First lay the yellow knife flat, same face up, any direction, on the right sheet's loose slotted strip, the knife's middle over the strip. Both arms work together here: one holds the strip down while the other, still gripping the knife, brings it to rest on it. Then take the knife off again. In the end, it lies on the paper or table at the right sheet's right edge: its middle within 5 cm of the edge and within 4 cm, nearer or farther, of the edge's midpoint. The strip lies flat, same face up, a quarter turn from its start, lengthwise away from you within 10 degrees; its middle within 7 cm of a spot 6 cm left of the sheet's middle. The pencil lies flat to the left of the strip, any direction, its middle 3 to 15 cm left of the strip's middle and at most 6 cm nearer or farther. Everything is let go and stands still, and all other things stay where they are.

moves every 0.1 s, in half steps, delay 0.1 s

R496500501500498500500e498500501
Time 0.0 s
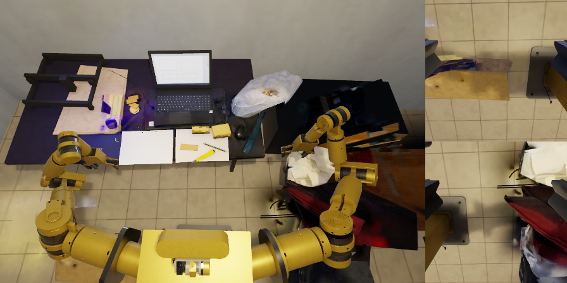C565 R610789364499600503600501498091e644739326 L373790348500600502600500499091e335744321

R480504504498492504500e493502504
R461506509499484508500e485504507
R443510513499476511500e476506509
R425512516497470515500e469506513
R409514518497466518500e462506516
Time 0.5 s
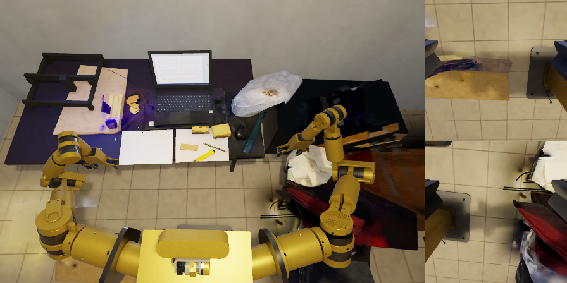C565 R602791366493600501599507511091e641740327 L373790348500600502600500499091e335744321

R396514519498460520500e456506519
R385512518501456523500e450506518
R373512517502454524500e446504519
R367512515504452523500e441500520
R361510514505450525500e437496521
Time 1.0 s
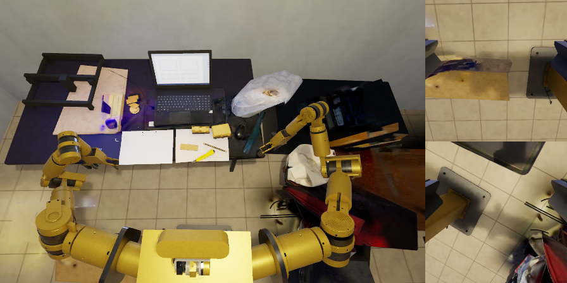C565 R574795372474597495584525548091e630741331 L373790348500600502600500499091e335744321

R358508511508450525500e433494519
R359510505511450522500e432494518
R359510502512450521500e430490516
R365508500514452520500e429486515
R371508498515454518500e429484512
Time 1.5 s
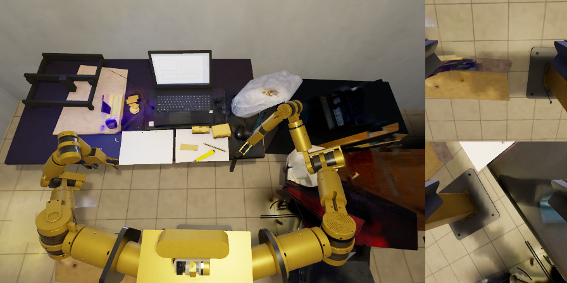C565 R539799375459590489547532582091e613739336 L373790348500600502600500499091e335744321

R378510497517454517500e431482511
R385512496519458513500e434480508
R394512494520462512500e437480505
R407512494519462510500e442480502
R418512495519466507500e443478500
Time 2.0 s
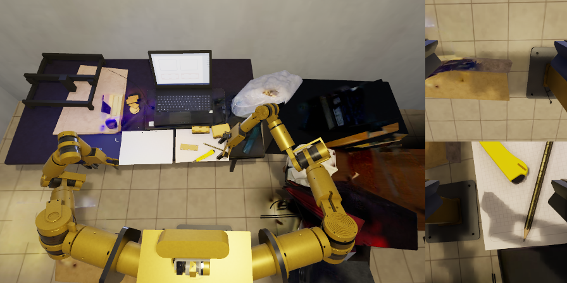C565 R511803376452587487508519598091e598735337 L373790348500600502600500499091e335744321

R427510496518472506500e450480500
R441510497517474504500e457482499
R452508498515478503500e462484498
R459506498513482503500e469486497
R469504497510486502500e477490498
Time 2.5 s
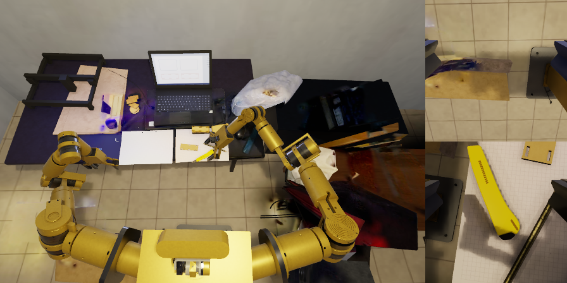C565 R495808377451587489482502598091e587731337 L373790348500600502600500499091e335744321

R482500497504492502500e486494499
R492498496e492496499
R495496497
R495496497
R495498497
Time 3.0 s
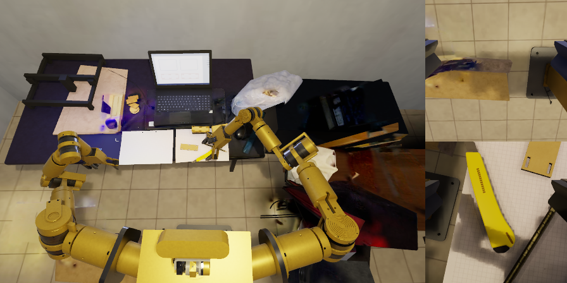C565 R493808377451587489480501598091e585730337 L373790348500600502600500499091e335744321

R496496498
R499498498
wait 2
R497498497
R497498497
hold
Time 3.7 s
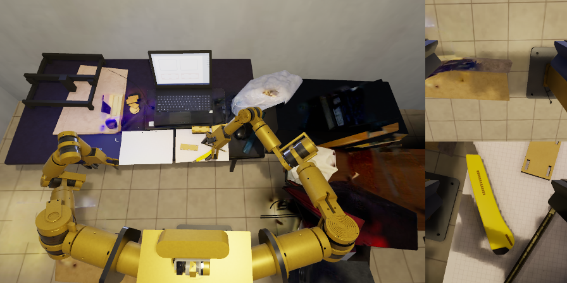C565 R493808377451587489479500598091e584729337 L373790348500600502600500499091e335744321

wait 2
L507502502499502498500e501500502
L532506510499510496500e508498506
L561512520500520490500e516498513
L588518528501528486500e522496518
L612522535502532483500e529494523
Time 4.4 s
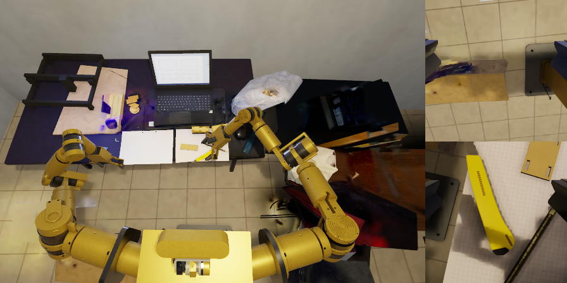C565 R493808377451587489479500598091e584729337 L385793352507600502599493485091e338743324

L628524542503538482500e536490527
L639526549507542481500e541488531
L643530553510544481500e544488531
L644530557514546483500e547486531
L642530562518546485500e550484532
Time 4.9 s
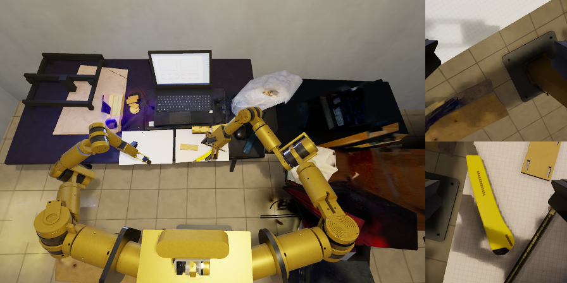C565 R493808377451587489479500598091e584729337 L422800365526597503582480446091e347740330

L633528564523544486500e550484529
L622526565527542488500e547486526
L610524564528540490500e545486523
L597522560526534494500e542484520
L579518554526530497500e538486518
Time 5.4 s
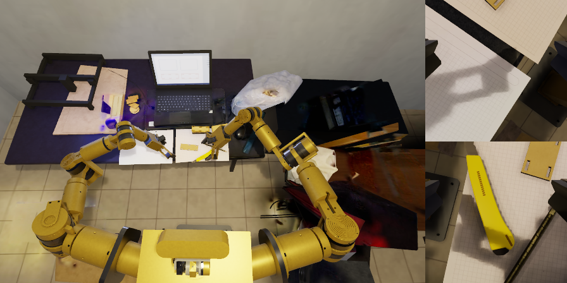C565 R493808377451587489479500598091e584729337 L453807383539591513553489416091e359737337

L561512545523526496500e530488511
L544508534517518499500e522492508
L525504521510510500500e515494506
L511502507e507498502
hold
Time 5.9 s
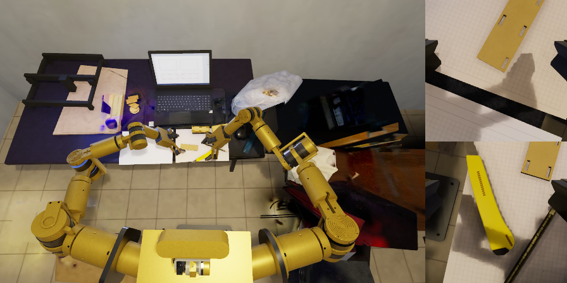C565 R493808377451587489479500598091e584729337 L463808390543588519539500408091e364735339

hold
hold
hold
R499504493500498497460
R501506486502494496460
R499510483502494496464
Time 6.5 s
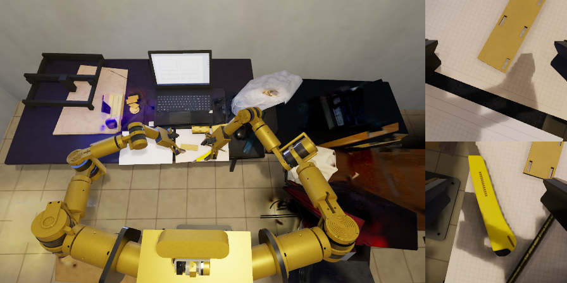C565 R493808376452587489478500597071e584729337 L463808390543588519539501408091e364735339

R499512486501496494483
R498516491
R499518496
R502518499
R502516499
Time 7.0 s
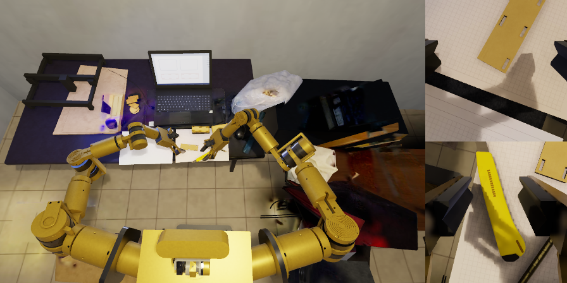C565 R493812374455588488475500597044e582730336 L463808390543588519539501408091e364735339

R499510498
R499506498
R499502498500500500465
R500502500500500500465
R500502500500500500477
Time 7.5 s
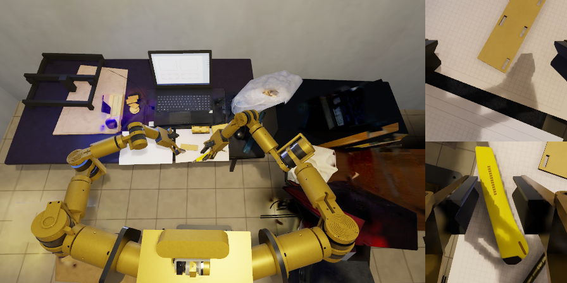C565 R492813374455588488475500597027e582731336 L463808390543588519539501408091e364735339

R500500500500500500488
R500500500500500500488
R500502500500500500488
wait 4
R502494499
R502490499
R501482502
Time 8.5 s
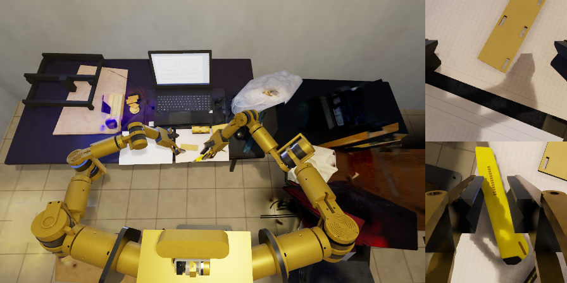C565 R492812373455588488475500597022e582730336 L463808390543588519539501408091e364735339

R501474502
R500472503
R500472503
R500470503
R500472503
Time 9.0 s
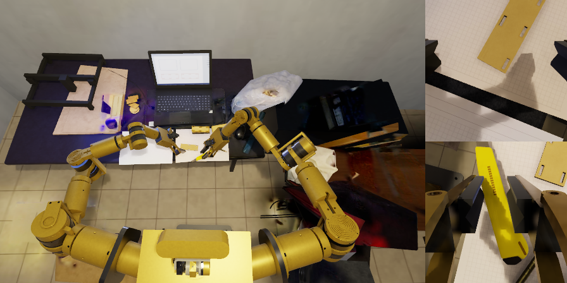C565 R492806373455588488475501597022e583728337 L463808390543588519539501408091e364735339

R500472503
R500470503
R500472503
R501484502
R501496502
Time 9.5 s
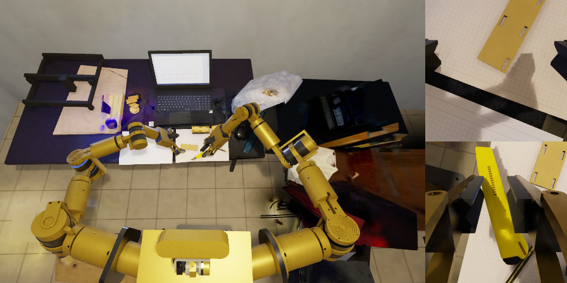C565 R493800373455589488475500597022e583725338 L463808390543588519539501408091e364735339

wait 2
Re500500500
R497500500499504498490e499500498
R497504500499508496490e497498500
R497506500499510496490e494496499
R496506501499514493490e493496498
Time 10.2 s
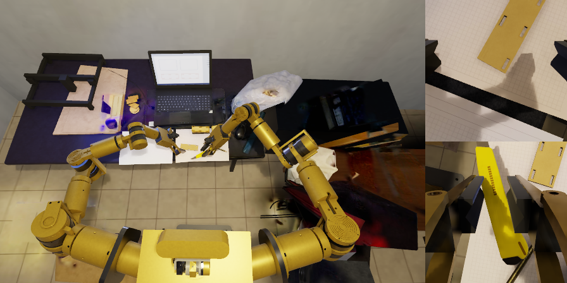C565 R492801374456589490481502598022e582725338 L463808390543588519539501408091e364735339

R494508502498518491490e487492497
R491508502498520491490e486490499
R494510502498522491490e485490497
R493510504500526490490e485492497
R492510506500528490490e481490495
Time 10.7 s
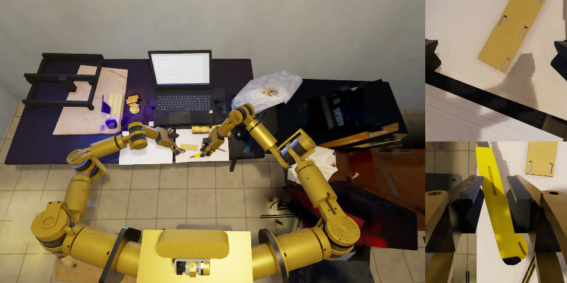C565 R491803374462592495500505600022e580723338 L463808390543588519539501408091e364735339

R491508505500528490490e479486497
R491508508501532492490e481486495
R489506509504532492490e481486495
R490504510504532492490e479486494
R489502512505534493490e476486494
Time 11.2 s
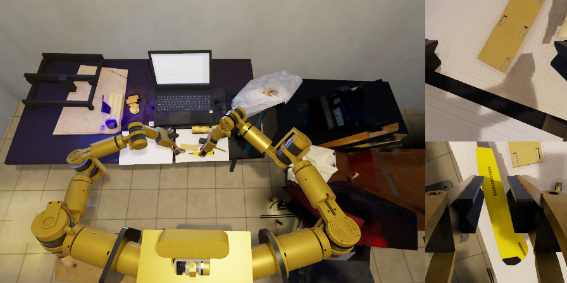C565 R489806377470595506532504595022e576721337 L463808390543588519539501408091e364735339

R487500513505534496490e481486495
R487500513506534498490e482486494
R489498515507534499490e482486494
R487496516508532501490e483486496
R487494516510532502490e482486494
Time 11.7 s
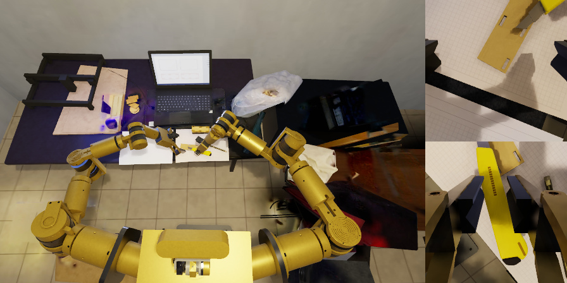C565 R487806381476595520562499578022e571717335 L463808390543588519539501408091e364735339

R486492514510530502490e482486494
R487492516508526504490e481486493
R486490514508526506490e485488494
R489490515508524506490e488490495
R487490513508520506490e485490494
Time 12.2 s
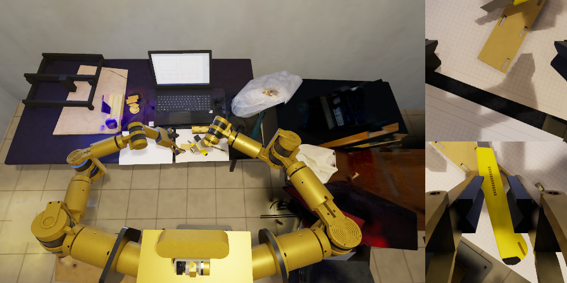C565 R484804385480592533582498557021e567714334 L463808390543588519539501408091e364735339

R489490512508520506490e486490493
R490490510507516505490e486490493
R491492508505514503490e488492495
R492492506504512505490e491494495
R493494504504506505490e496496498
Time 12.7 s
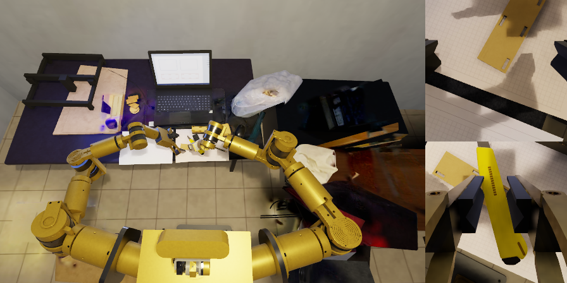C565 R481802388481589541591499542021e565712333 L463808390543588519539501408091e364735339

R498498504e499496498
Re496498498
hold
hold
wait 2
R498508501 L503504500500500500460
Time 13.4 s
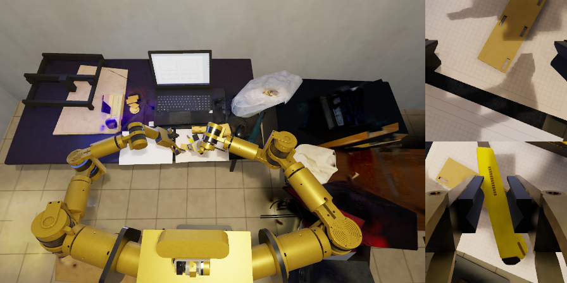C565 R480801389481588543591500541021e565712333 L463808390543588519539501408091e365735339

R500520500 L507510502500500500460
R500526497 L504514502500500500460
R500526497 L503514500500500500460
R499526498 L503516500498500501460
R500526500 L502516499498500501469
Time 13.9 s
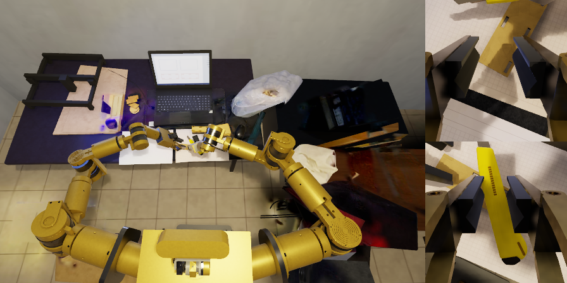C565 R480806389481588543591500541021e564714332 L464811391543588519539501408021e365735339

R502528499 L502512499500500500489
R500526497 L500512500
R500516497 L500508500
R500510497e498518494 L499504498
R500512500e498520494 L499506498
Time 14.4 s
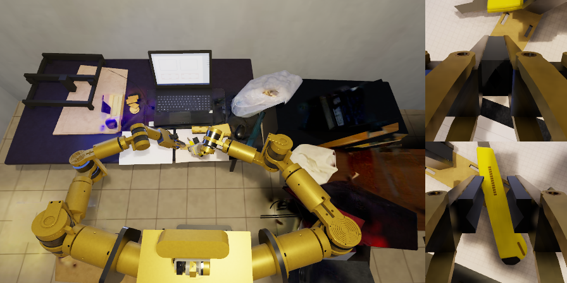C565 R480811389481588544591499541021e564717331 L465813391543588519539501408000e366736339

R499514496 L499506498
R502510499 L499506498
R502508499 L499504498
R502506499
R502506499
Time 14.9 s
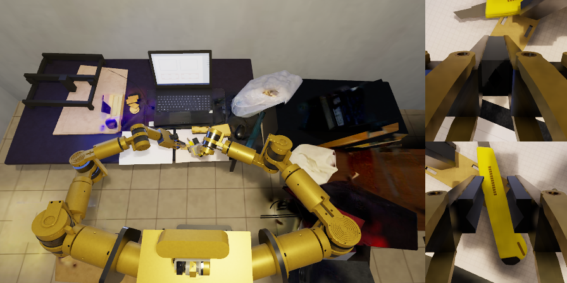C565 R480812389480588544591500541021e564719331 L465813392544588519539501408000e366737338

R502504499
R500504497
R500504497
R502504499
R503504497
R503504497
R502504499
R502500499 L500498500
R502494499 L500492500
R502484499 L497482500500500500540
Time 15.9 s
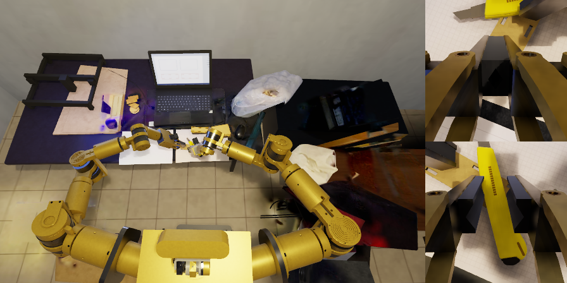C565 R480812389480588543591500541021e564719331 L465813391543588519539501408000e366736339

R502476499 L493476501500500500540
R498474501 L494476502500500500540
R500474503e500500500 L494474502500500500524
R501474502e500500500 L494472502500500500511
R499480498 L494476502
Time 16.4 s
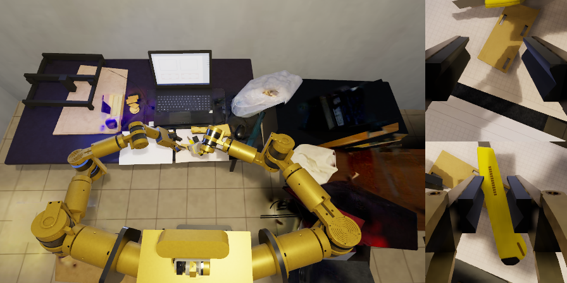C565 R481807389481588543591500541021e564717332 L463808391543588518539500408050e365734339

R500488500 L497486503
R498496501 L498496501
hold
hold
hold
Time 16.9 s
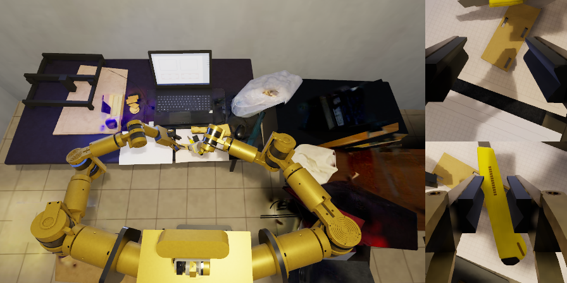C565 R481805389481588543591500541021e567717333 L463806391543588518539500408051e365733340

hold
R507500505e507498505
R524496522502492499490e532496517
R550496542503480497490e569492533
R579496551503474497490e604488544
R609496553503470497490e631484545
R628498542503468497490e650480537
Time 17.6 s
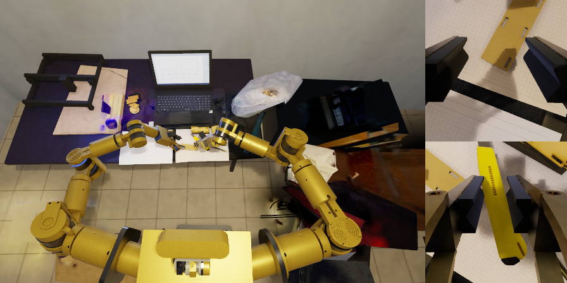C565 R493804396473588539580498559021e584714338 L463806391543588518539500408051e365733340

R641502526500470497490e657476523
R643504506499472498490e654474507
R634502490497476500490e645474494
R617502478497482500490e625476485
R590500477497488503490e596482481
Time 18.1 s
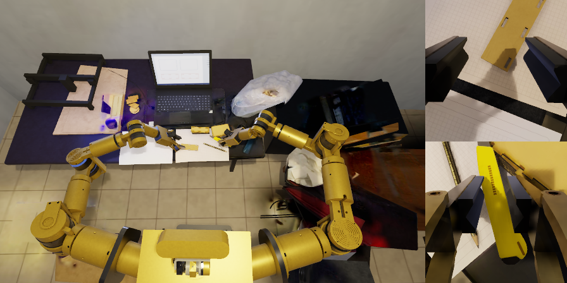C565 R524805394464588530561499579021e617709341 L463806391543588518539500408051e365733340

R557500484498494501490e561488486
R526500497e523496494
R506498501
hold
hold
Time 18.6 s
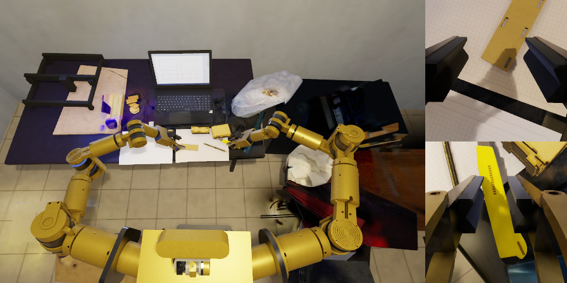C565 R531805392462588528559500581021e628707339 L463806391543588518539500408051e366732340

hold
L509502498500512503500
L516506497499524506500
L523504499499524508500
L523504499499524508500
L526504497499526506500
L524506498498526507500
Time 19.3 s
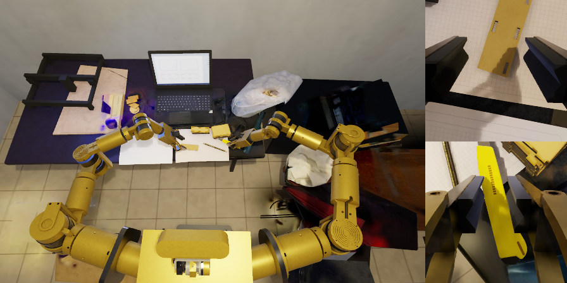C565 R531805392462588528559500581021e628707339 L466808390541591509519502402051e374729342

R500510500 L522508498498524507500
R500518500 L524506498499522506500
R500522497 L520510496499522506500
R500522497 L520510496499520506500
R502524499 L516514497498512504500
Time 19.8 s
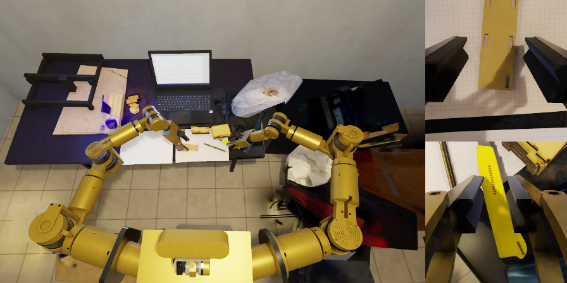C565 R531808392462588528559500581021e627709339 L471811390535594499494501400051e388725344

R500524500 L512518498500506503500
R499520498 L506516498
R500514497 L502514499
R499510498 L500510500
R500508500 L499508498
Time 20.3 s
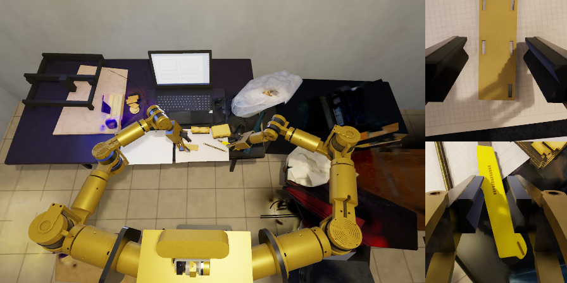C565 R531812392462588528559500580021e627711339 L473814389534594498492501400051e394725343

R500504500500500500516 L500504500500500500475
R500502500500500500516 L500502500500500500475
R500500500500500500513 L500500500500502500484
L500500500500500500492
L500500500500500500492
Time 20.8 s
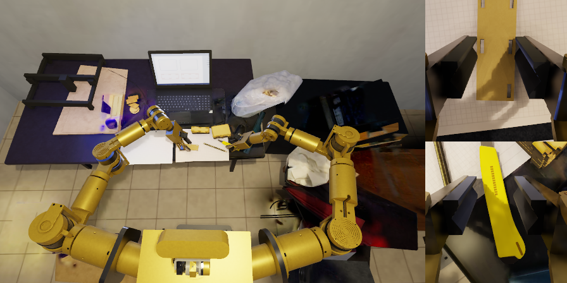C565 R531812392462588528559500580035e627711339 L473815389534594498491501400034e394725343

L500500500500500500492
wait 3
R502496499 L500496500
R500490500 L500490500
R500482500 L500480500
R500474500 L500474500
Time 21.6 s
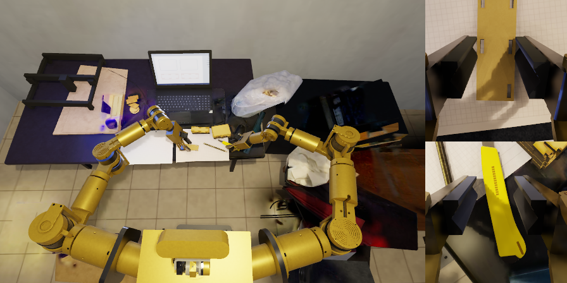C565 R531811392462588528559500581035e627710339 L473813389534594498491501400034e394724343

R498474501 L501474502
R500474503500500500510 L500474503
R498470501500500500510 L501472502
R498474501501500502507 L501474502
R500486503 L501486502
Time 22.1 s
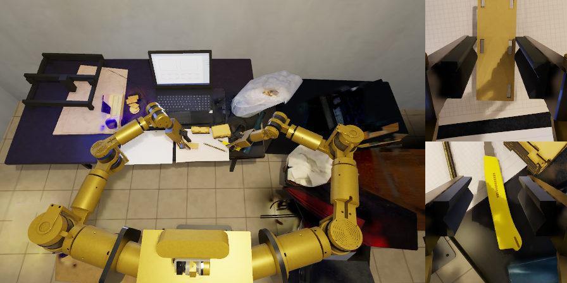C565 R531805392463588528559500581044e627708339 L473807389534594498491501400034e393722344

R501496502 L498496501
hold
hold
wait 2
R483502496500496503500e497512500
R445510483502484512500e497546497
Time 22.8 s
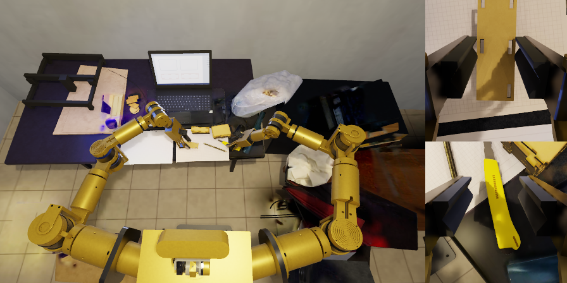C565 R529804392461588528558500581044e628711339 L473806389534594498491501400034e393721344

R410516473505474522500e500586490
R403518474509474529500e505610481
R419516484512480527500e507612471
R449514495512486521500e506594469
R474510500507492515500e506562476
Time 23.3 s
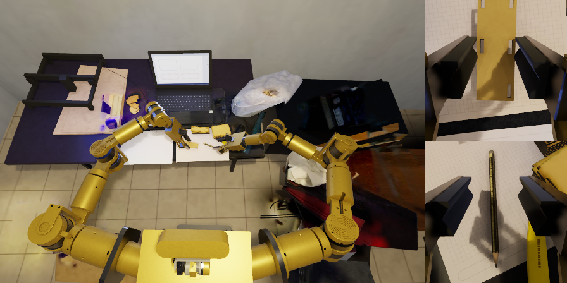C565 R508805389438574526538500592044e628729335 L473806389534594498491501400034e393721344

R494510499e504526489
R499504498
hold
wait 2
L502506499500486500490
L503514497500472500490
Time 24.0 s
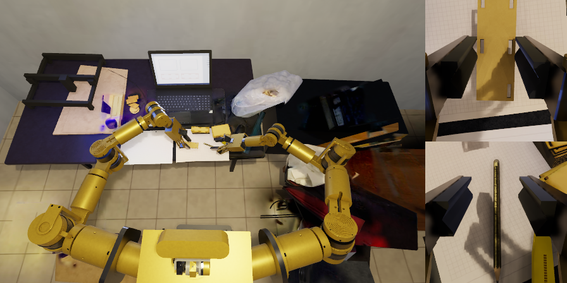C565 R507806389436572526537500593044e629735333 L473806389534594499494501400034e392721344

L499516496500468500490
L498512494500466500490
L498508494500466500490
L498508494500466500490
L499508496500466500490
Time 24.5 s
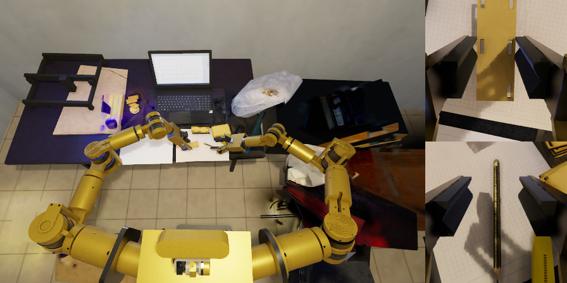C565 R507806389436572526537500593044e629735333 L473808389533594511530500405034e385726344

L501506494500466500490
L502506493501466502490
L502506493501466502490
L502504493500466500490
L502504493500464500490
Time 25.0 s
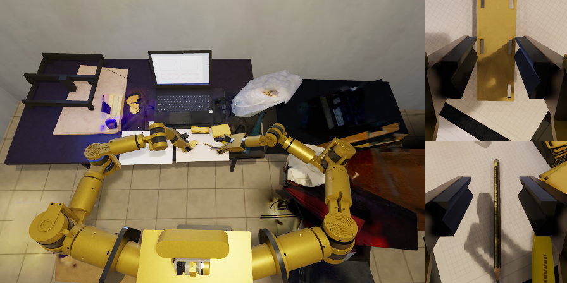C565 R507806389436572526537500593044e629735333 L473809389528594521559500419034e385728343

L504504492500464500490
L505504491500466500490
R506506498500500500480 L505504493500466500490
R513512497500500500480 L505504493500466500490
R513518497500500500487 L506502492501466502490
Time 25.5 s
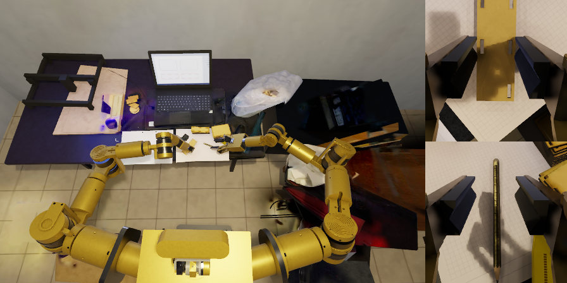C565 R508806389435572526538500593031e629735333 L473810388519594529584500445034e390730342

R510520497 L506502492501466502490
R507520499 L506502492500466500490
R504520499 L504502492500466500490
R502518499 L506504492500466500490
R502516499 L506506492500464500490
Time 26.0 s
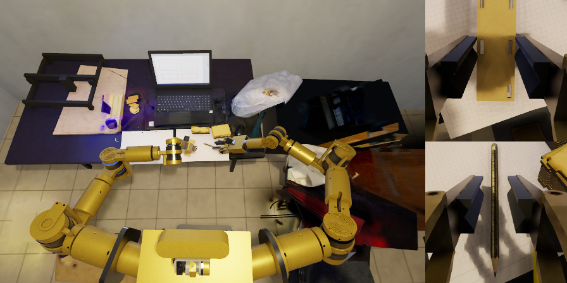C565 R510811389435572527538500593023e631737331 L473811386508594534597500477034e400731340

R500510500 L505512493500472500490
R500506500 L506518495500482500490
R499504498500500500477 L502516496498492501490
R500502500500500500477 L502510496
R499500498500500500488 L502504499500500500518
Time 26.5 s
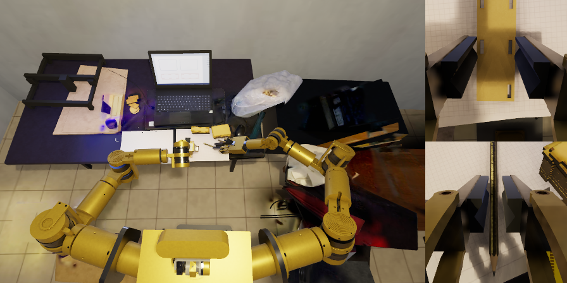C565 R510813389435572526538500593007e630738331 L473814386501594535600500496034e407732337

R500500500500500500494 L502502499500500500518
R500500500500500500494 L500502500500500500515
R500500500500500500494
hold
hold
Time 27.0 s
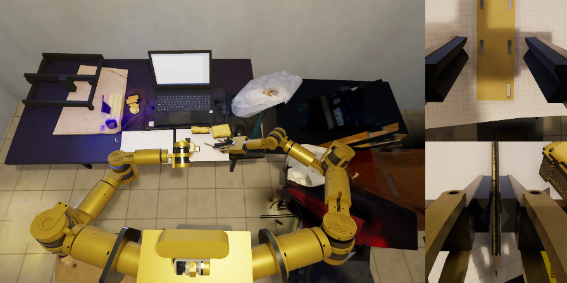C565 R510813389435572527538500593007e631738331 L474814385501594534600500496051e407732337

hold
R500496500 L502494499
R500490500 L500490500
R500480500 L500480500
R500472500 L500472500
R501472502 L503472500
R500472503 L501472502
R500472503 L501472502
